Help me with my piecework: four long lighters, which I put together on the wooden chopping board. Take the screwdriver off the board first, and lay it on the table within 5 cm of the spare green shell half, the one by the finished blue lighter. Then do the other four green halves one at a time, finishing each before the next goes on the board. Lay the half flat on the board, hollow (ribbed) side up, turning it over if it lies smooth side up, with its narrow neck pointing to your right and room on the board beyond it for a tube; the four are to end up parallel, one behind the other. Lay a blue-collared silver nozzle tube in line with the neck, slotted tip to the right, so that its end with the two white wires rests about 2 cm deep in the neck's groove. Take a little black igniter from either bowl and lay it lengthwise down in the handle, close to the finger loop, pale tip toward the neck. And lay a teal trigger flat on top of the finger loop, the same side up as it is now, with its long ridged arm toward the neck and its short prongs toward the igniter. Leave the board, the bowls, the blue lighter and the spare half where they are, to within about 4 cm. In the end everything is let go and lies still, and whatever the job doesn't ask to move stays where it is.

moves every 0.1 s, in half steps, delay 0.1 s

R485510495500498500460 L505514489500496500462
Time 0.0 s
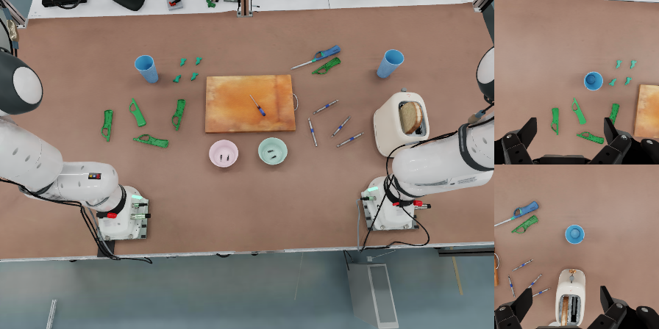C571 R660658441500600497600500504089e641608328 L367660445500600506600499508089e373609323

R467522490500496500460 L509528478500490500462
R432544479500494500460 L519560454499478502464
R402562468502492501462 L531582430501468503482
R370580452504490500478 L541608400504460504500
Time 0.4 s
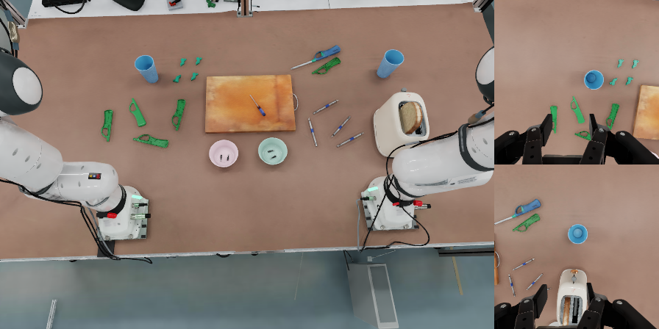C571 R656662442500600495600500507052e640608328 L368665443500600504599499514052e373608322

R350588438504488500487 L547624376505454507500
R342594427504486500500 L547636358507450508500
R340596422504486500500 L544640350507448508500
R344598423505486503500 L542642351509446509500
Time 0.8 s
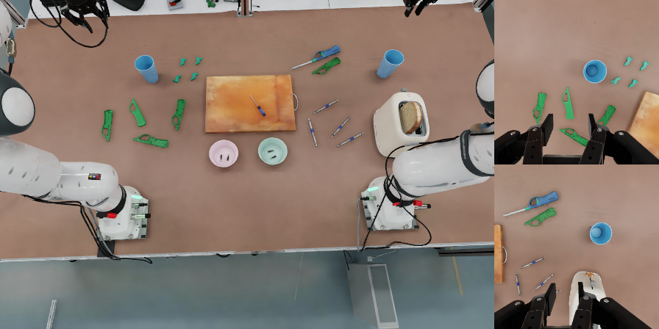C571 R633677437501600495599500514034e637606321 L376684430499600502593500536051e374606310

R346598427505488503500 L540642354508446511500
R349596431504488504500 L538640358508446511500
R350596433504488504500 L538638362511448510500
R349594435504488504500 L535636368511448510500
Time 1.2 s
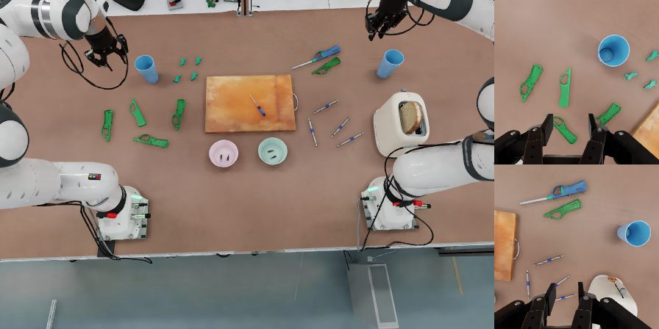C571 R609693428502600496597499523034e634606316 L383707411495600501580503560051e376605296

R348594437504488504500 L534634370512448511500
R347594439504488504500 L536634370513446509500
R346596445503488504500 L537632373513446509500
R344600450501488503500 L537630378513448506500
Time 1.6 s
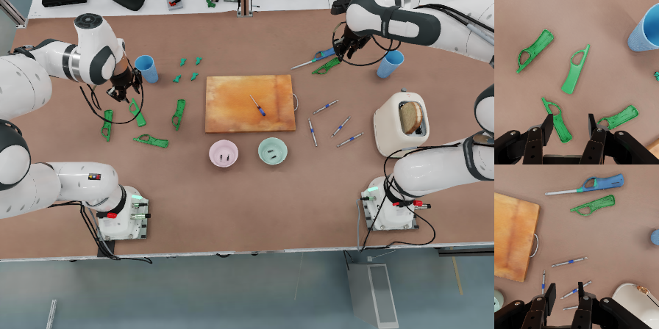C571 R586708419502600498595499531034e631606316 L390730393490599501561505579051e378606289

R342604454500488504500 L539628383513448505500
R342606458500488504500 L535618399513454502500
R343608461499488502500 L533610412512460504500
R345608465500488500500 L529598434508468502500
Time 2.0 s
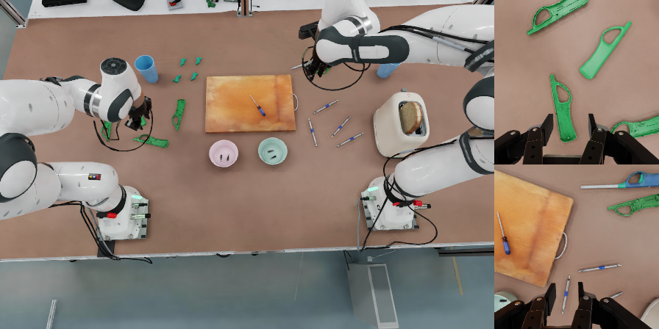C571 R565721412500600499593500538034e627607321 L395748377486599503542504591051e381606288

R344606468501486498500 L526590448504474500500
R342604472503486499500 L516572472503482499500
R340606475502486501500 L508558488501488498500
R353602480502488501500 L505538498499494497500
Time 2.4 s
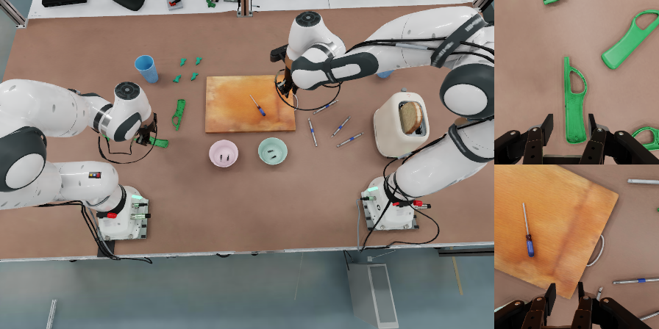C571 R542737403500600499590500544034e619611333 L398760368484599504529501596051e385606294

R367596484500490500500 L504522502
R392586493501492498500 L507510504
R412576501503494499500 L507502508
R443558511 L507500508
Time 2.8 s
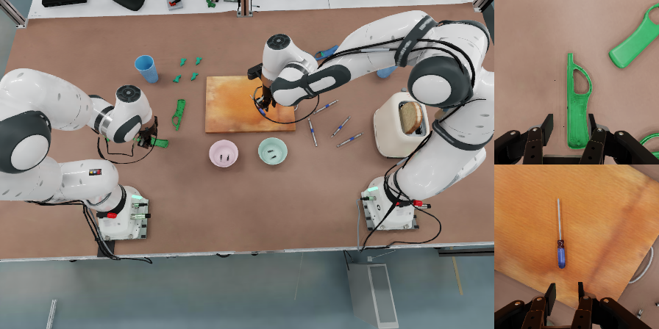C571 R521753397500600498586501551034e607621345 L398765366485599502526502596051e385606302

R465544516 L505500507
R482524518 L504500504
R491508518 L503502504
R494498517
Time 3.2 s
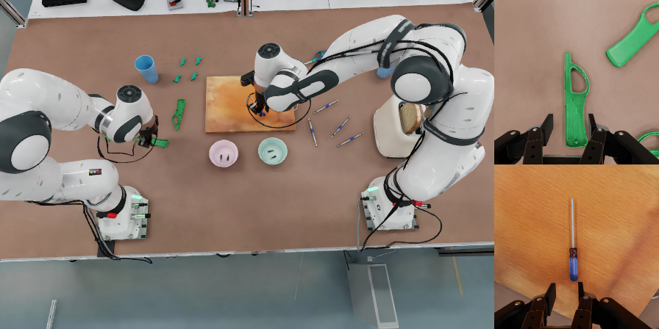C571 R516761396500600498586502552034e602627350 L399765367485599504527501596051e385606302

R493494514
R494496513
R495496511
R496498509
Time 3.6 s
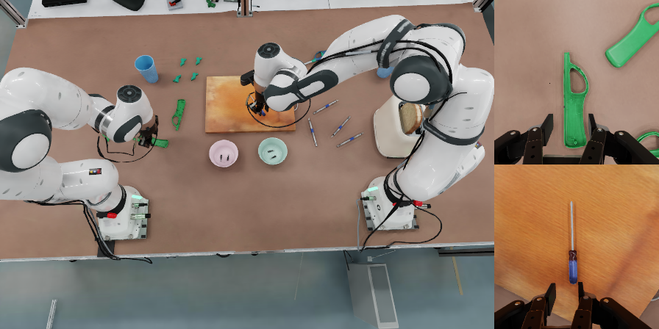C571 R516761397500600499586501552034e602627350 L399765367485599504526500596051e385606302

R497498505
hold
hold
hold
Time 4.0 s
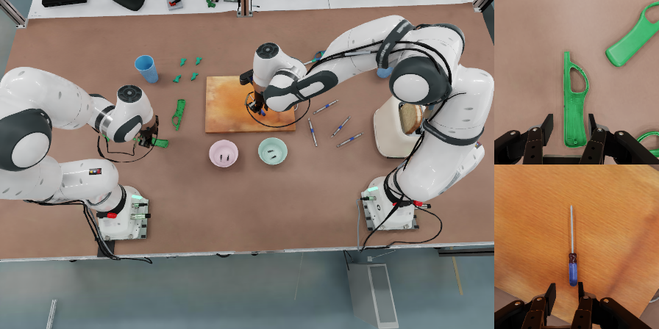C571 R516760398500600500586500552034e601627350 L399765367485599503526501596051e385606303

hold
R498518508 L494510504
R495536513 L488520505
R495546515 L486528506
R492550512 L489534504
R492536507 L495532502
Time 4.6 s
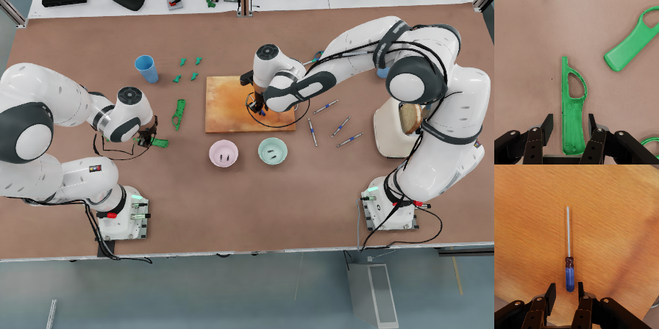C571 R516764400500600500586499552034e600629351 L397767368483598505527499596051e385606307

R492520503 L502528501497496496500
R495506502 L504524500
R495498502 L506520501
R497496501 L504512500
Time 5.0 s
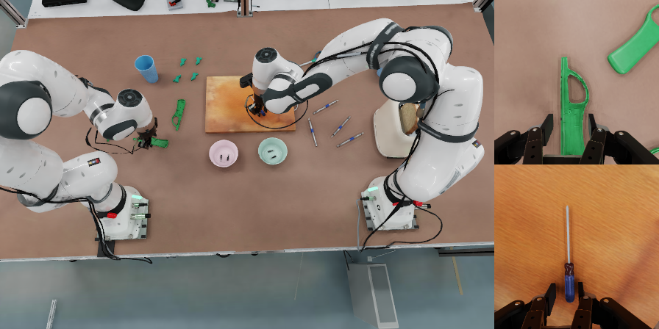C571 R515768400500600500586500552034e599631353 L396771369484599505526500596051e382607315

L504506500
hold
R504500497
R504500497500502500466 L496498500
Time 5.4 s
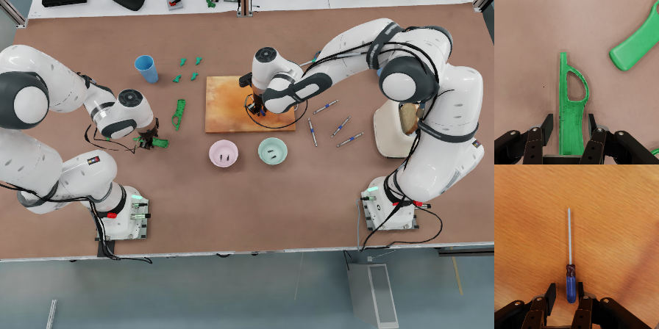C571 R515768401500600500586500552034e599632353 L397773369486599504525500597051e379608320

R504500497500502500466 L496498500
R504500497500500500467 L495498502
R504498497500500500484 L493498501
R504498497500500500487 L493498501
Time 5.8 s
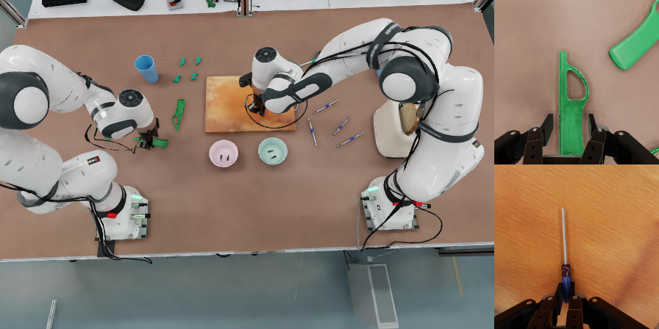C571 R515768401500600500586500551013e599631353 L397773369486599504526500597051e379608320

R504498497500500500487 L493498501
R504480497500500500487 L495498502
R504460497 L496498500
R520440510500510500490 L496498500
R538424519498520499490 L496498500
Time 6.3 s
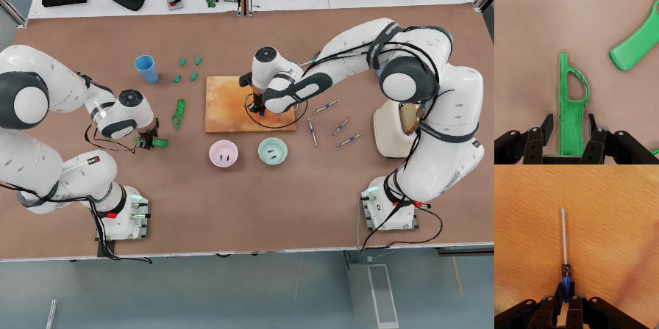C571 R514767401500600501586500551012e599631353 L397773369485599504525500597051e379608320

R579426542498544499490 L497498501
R615434560496564500490
R651452578496582500490
R670468585495592502490
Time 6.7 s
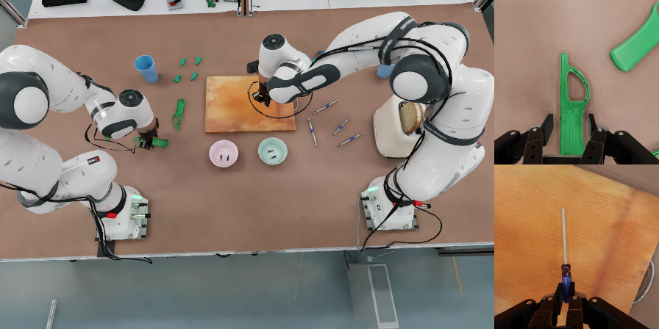C571 R523758410500600502595499531012e604626351 L397773368485599503525500597051e379608320

R673478587495598502490
R669484587496600504490
R661488585497602505490
R655490587497602505490
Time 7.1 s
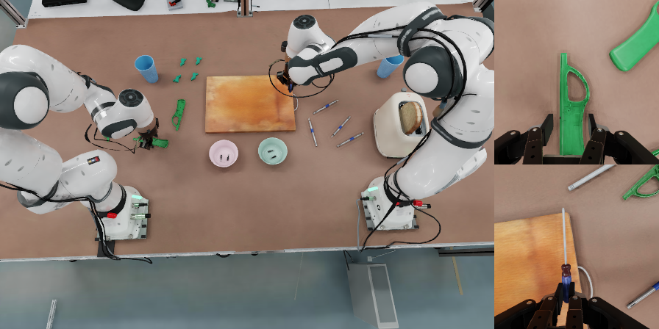C571 R550756426503600502598498482012e612622351 L397773368485599503526500597051e379608320

R645496582496598507490
R637502580498592508490
R614514571498582508490
R597528565499572506490
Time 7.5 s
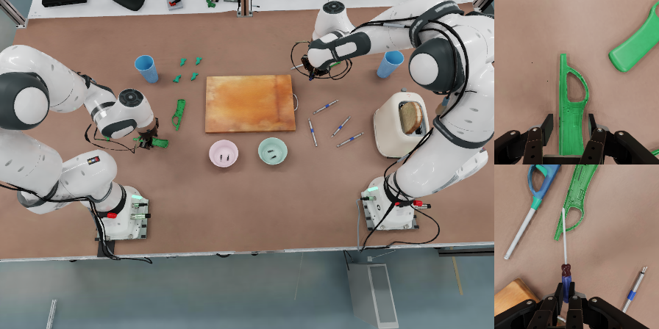C571 R574757441503600501578498438012e617622353 L397772369485599504526500597051e379608319

R560552546497552505490
R532572534496536507490
R503572521496522507490
R490564515496512507490
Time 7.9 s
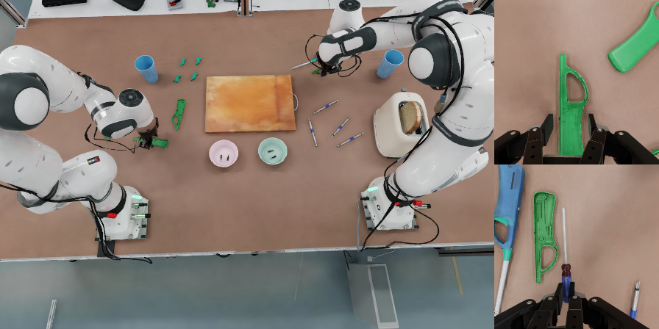C571 R587762447503600501560499420012e619624356 L397772369485599504526500597051e379608319

R487542513497508505490
R485522512497504505490
R485508512499504506490
R486502511499504506490
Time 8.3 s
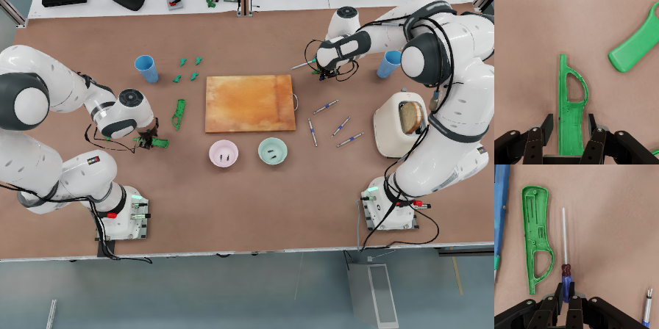C571 R587768447503600501557499418012e617627360 L397772369485599504526500597051e379608319

R487502509499504506490
R487502507497504505490
R490502506
R491504504
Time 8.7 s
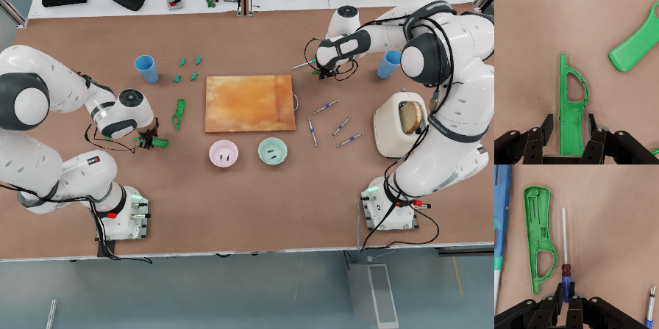C571 R587768448502600501556500417012e617628360 L397772369485599504526500597051e379608319

R495506502
R498504499
hold
hold
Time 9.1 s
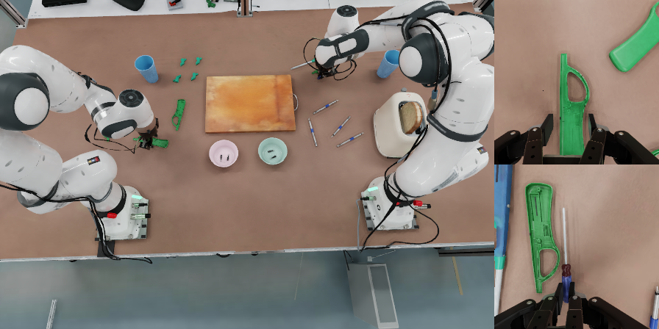C571 R585769449501600500555500417012e617628361 L397772369485599504526500597051e379608319

R503496499
R503496499
hold
hold
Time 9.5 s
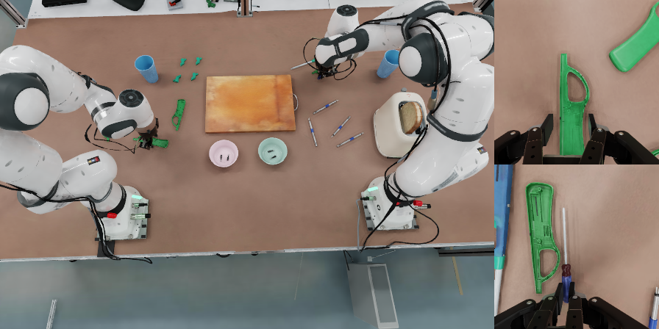C571 R586769449501600500556500417012e617629361 L397772369485599504526500597051e379608319

hold
hold
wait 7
R507506499 L499500502500500500489
R514512503 L500500500500500500489
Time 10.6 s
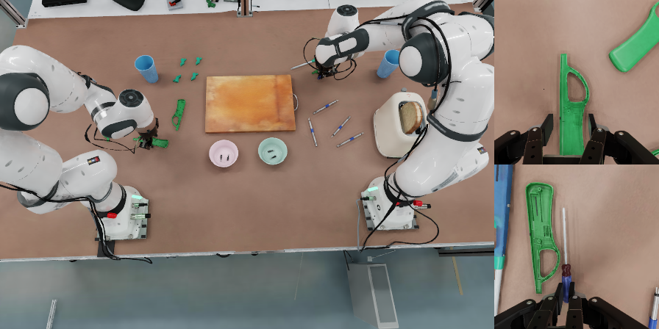C571 R586769449500600500556500417012e617629361 L397772369484599504526500597051e379608319

R518518505 L500500500500500500460
R520522505 L500500500500500500460
R516522504 L500498500500500500462
R508520502 L500500500498500499470
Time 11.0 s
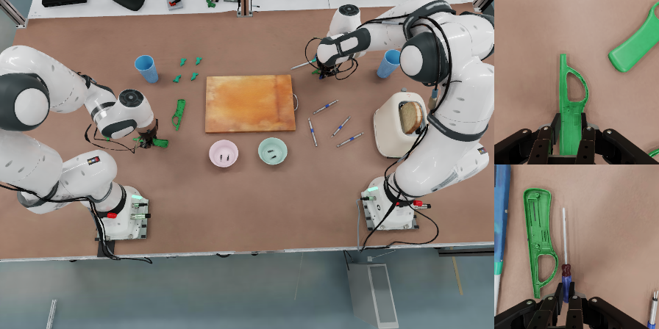C571 R587769449501600500556499417012e618629362 L397772369484599504526500597031e379608319

R504518502 L501480498498500499470
R499516502 L499460497498502499470
R499516502 L511420505498516499490e543488343
R498516504 L518382518501530503490e527492301
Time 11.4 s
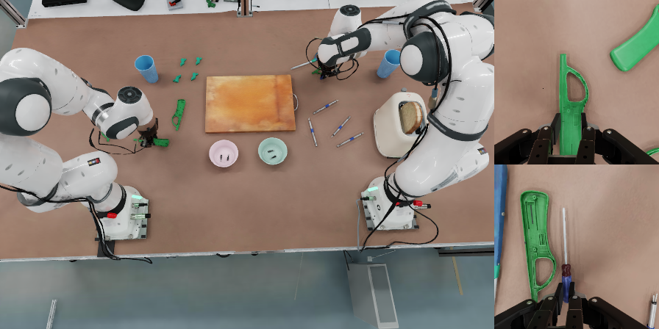C571 R589770449501600499556499417012e618629362 L398771369487599501523502597031e381607314

R498514504 L559366548500566500490e507492335
R498512504 L601366575496596496490
R498506504502498501514 L635400597491622491490
R499500502502498501509 L652444608482634491490
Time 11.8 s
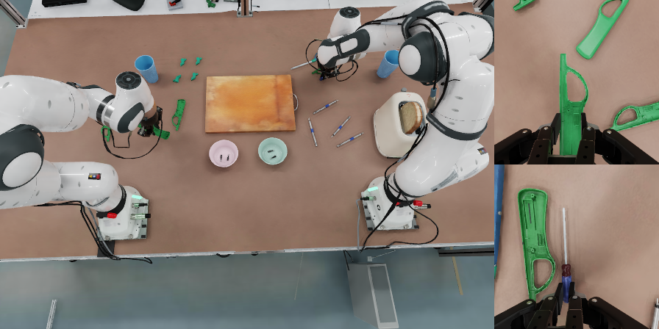C571 R589772449501600499556499417012e618630363 L406753375487599506552501585031e384606295

R499496502500500500509 L662488613478642491490
L667520618475646492477
R500478500 L670540624476650495486
R500458500 L670550630479650494494
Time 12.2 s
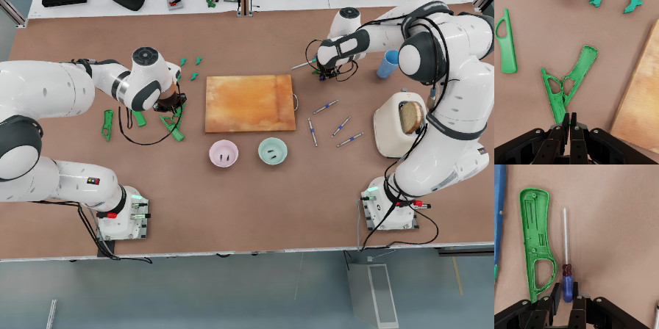C571 R589772450500600500556500417021e618630363 L429743390496599510596501529003e383606302

R500500500 L500500500500500500500
R500500500 L500500500500500500500
R502504496 L460494473503480504500
L458486477504486504500
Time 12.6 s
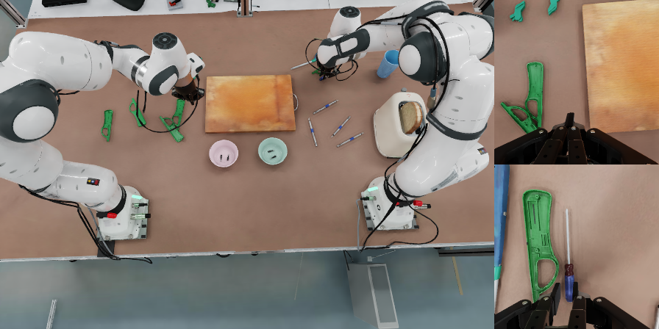C571 R588771450500600500556500417021e618630363 L443745398502600506600499496000e386608318

L471490486505492503500
L484498492
L489508495
L495514497
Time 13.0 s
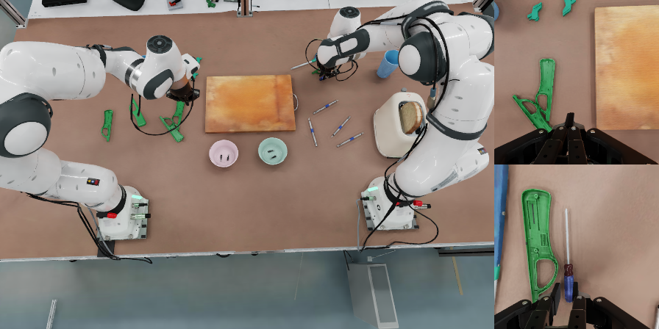C571 R588771450500600500556500417021e618630363 L439741396500600510600500499000e385607311

L496514500
L498510504
L499508506
L502506505
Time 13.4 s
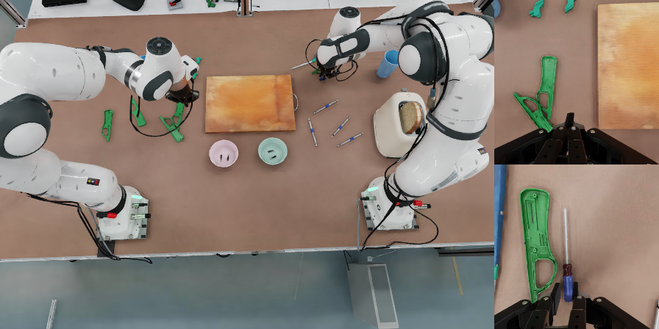C571 R588772450500600500556500417021e618630363 L438742395499600510600501500000e385607311

L503506504
L505506503
L505506503
L504506502
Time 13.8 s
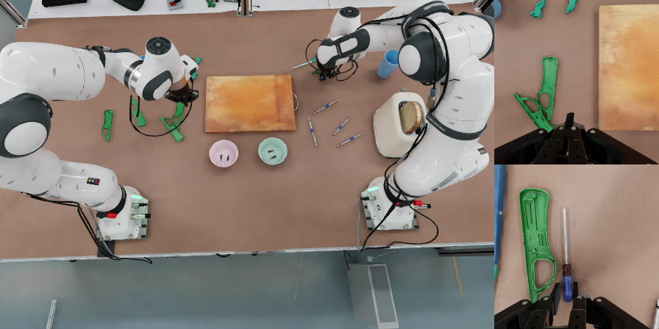C571 R589772450500600499556499417021e618630363 L438742396499600510600501501000e385607311

L504504502
L503500504
L503498504
L503496504
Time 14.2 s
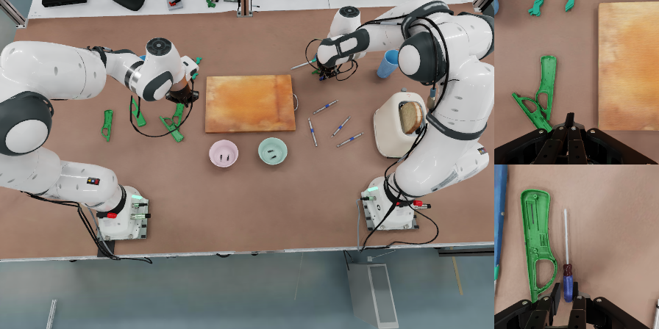C571 R589771450500600500556499417021e618630363 L438743395500600509600500501000e385607312

L503496504
hold
hold
hold
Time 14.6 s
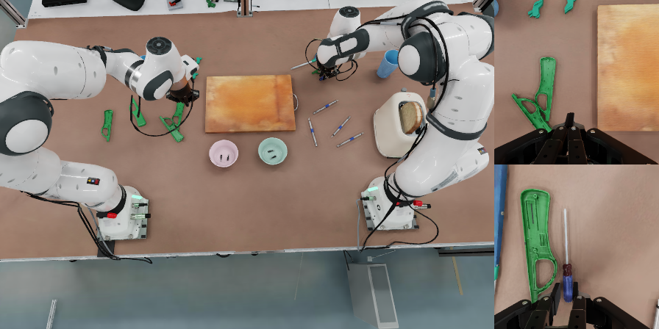C571 R589771450501600500556499417021e618630363 L439743396500600509600500501000e385607312

hold
hold
R499500502502500501509 L488508492497494501540
R499500502502500501509 L481514484496486500540
R500500500502500501508 L460530469494468499540
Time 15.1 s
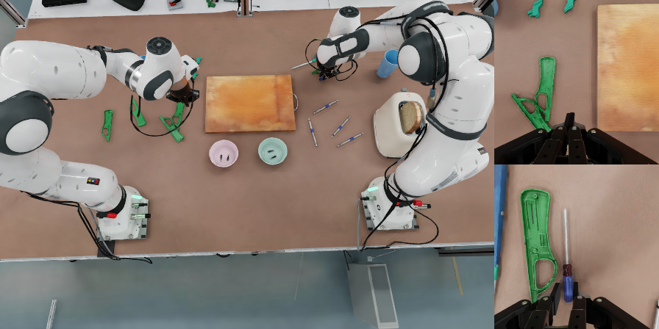C571 R589771450500600500556499417026e618630363 L439743396500600509600500501009e385607312

R499498502 L441544452492452498526
R500480500 L422560436490438497513
R500462500 L413570432492432498500
R501420494 L414570434494434499500
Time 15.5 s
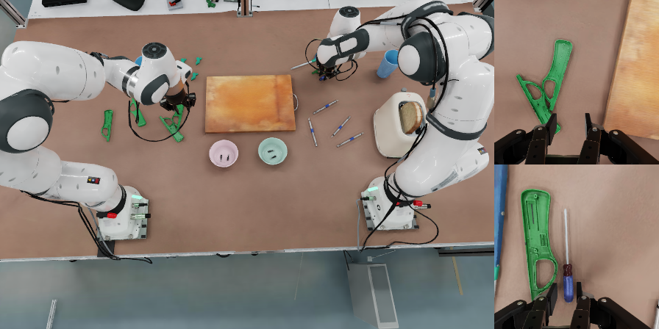C571 R588771450500600500556500417030e618630363 L432750390500600503597500523042e385607313

R504380484 L420566442496438500500
R514366451502502496500 L437560452498448499500
R521366423503502495500 L450558461500458500500
R537406373505504489500 L468548475500472500500
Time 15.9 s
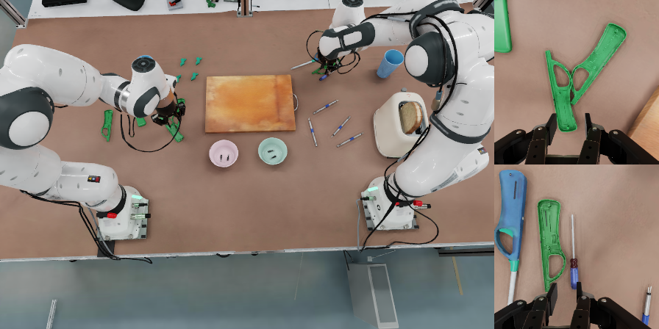C571 R588759451500600501556501417030e619625357 L422759382499600499587501550042e384607314

R551444333505504485500 L479542483500484500500
R562474301508504479500 L487528494502492501500
R567486287513504479500 L490518497504496502500
R568486281514504480500 L489510499
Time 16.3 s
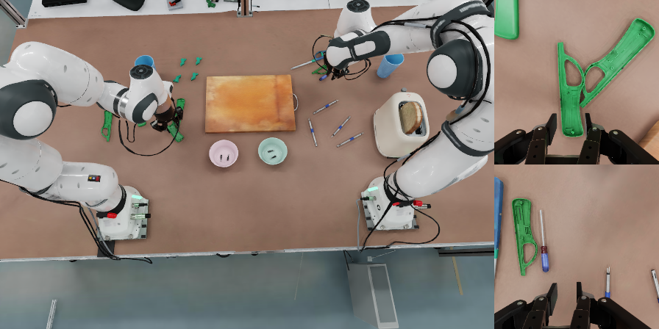C571 R592752432507600502553498415030e623614342 L420765379500600497582502557042e384608319

R566482280515504483500 L489504499
R566478285515504483500 L488502501
R566478289517504484500 L488502501
R561480304518502487500 L489502499
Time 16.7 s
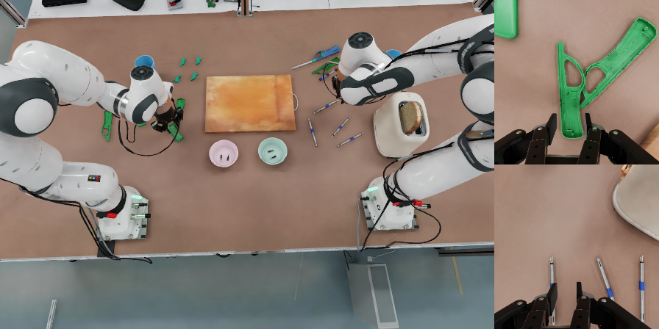C571 R600753403517598505548496413030e630607323 L420765380500600497582502558042e384608320

R558484319518502487500 L491502496
R553510354517500488500 L496500496
R550538384517498488500 L497498496
R540560426513498491500
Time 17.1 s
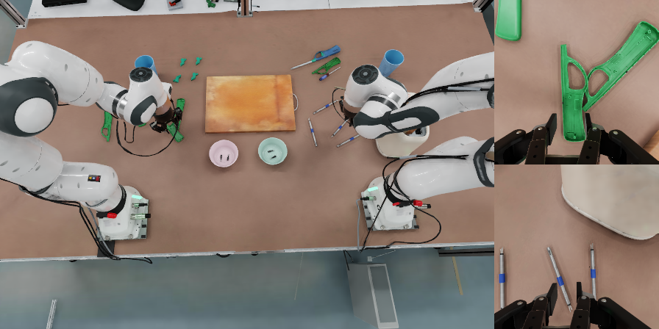C571 R605754378523597510546498411030e638605305 L418766380499600498581501558042e384608320

R523576454508498497500
R513570475 L500496500
R508562488 L500496500
R507546495 L500496500
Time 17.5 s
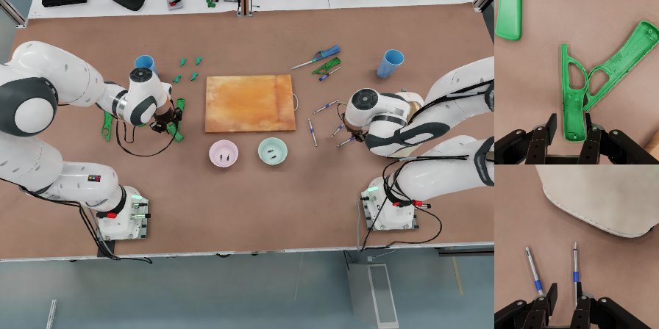C571 R608762371525596515545502411030e638605307 L418766379499600498581501558042e384608320

R506528501 L500496500
R504514502
R504506502
R504502500503494499500
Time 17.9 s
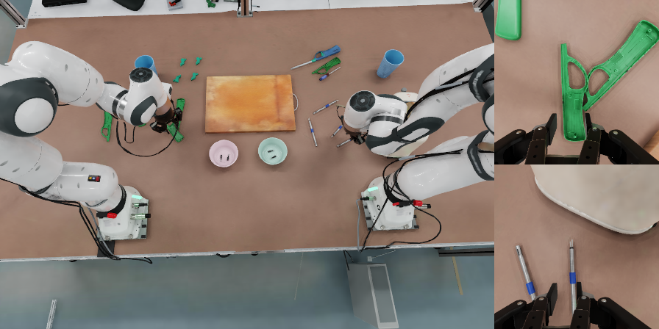C571 R609766371525596513544500410030e634606314 L418766379499600498581501558042e384608320

R504502500503494499500
R505502498
R504504496
R503504495
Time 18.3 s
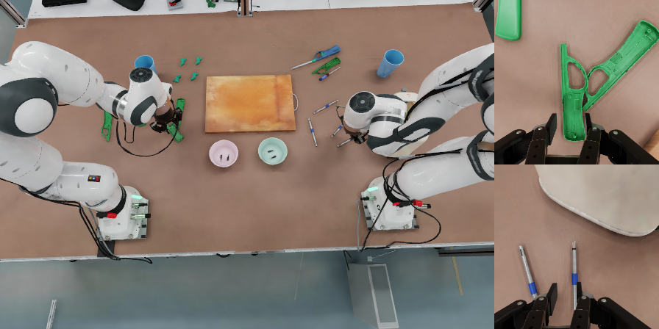C571 R609766371526596515546501411030e633606314 L418766380499600499581501558042e384608320

R502504492
R501502494
hold
hold
